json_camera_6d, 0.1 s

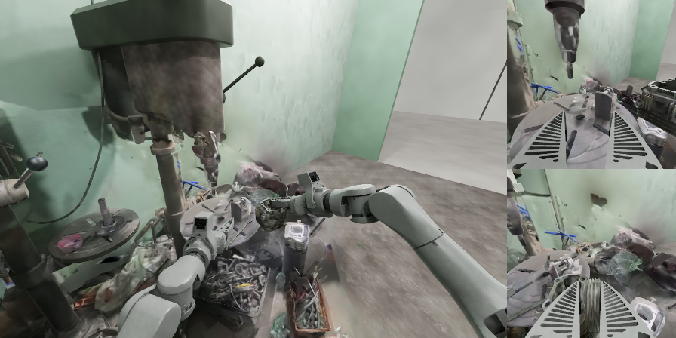R 99 124 781, -48 13 87, 86 -14 50, 34. L -121 183 735, 9 -18 98, 99 5 -9, 79. Base. Camera 546, 1 -91 -42
{"right": {"position": [0.099, 0.124, 0.781], "rotation": [-0.190, -0.981, 0.045, 0.856, -0.143, 0.496], "gripper": 0.034}, "left": {"position": [-0.121, 0.183, 0.735], "rotation": [0.036, -0.983, -0.180, 0.995, 0.052, -0.086], "gripper": 0.079}, "base": [0.000, 0.000, 0.000]}

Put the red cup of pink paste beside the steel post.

{"right": {"position": [0.092, 0.126, 0.776], "rotation": [-0.183, -0.982, 0.050, 0.856, -0.133, 0.500], "gripper": 0.000}, "left": {"position": [-0.125, 0.186, 0.728], "rotation": [0.031, -0.984, -0.176, 0.996, 0.045, -0.075], "gripper": 0.080}, "base": [0.000, 0.000, 0.000]}
